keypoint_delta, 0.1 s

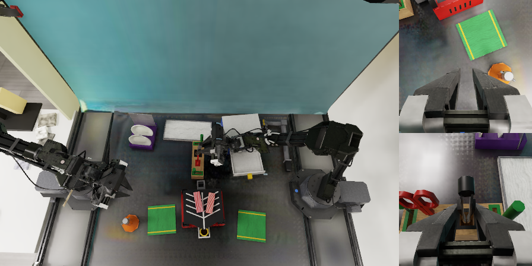R 12 935 385, -85 52 3, 3 1 100, 17. L -237 821 182, 55 82 -17, -30 0 -96, 14. Camera 1034, 1 90 44, 100 -1 0

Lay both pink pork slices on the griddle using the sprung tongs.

R499507500501500513500500484 L500500500499500496501500504
